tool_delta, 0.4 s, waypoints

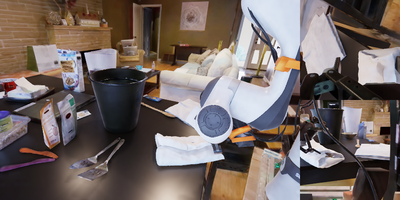R 275 387 546, 38 60 71, 13 72 -68, 89. Camera 481, 1 41 91, 100 -3 0

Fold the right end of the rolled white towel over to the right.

R502498512498501500500
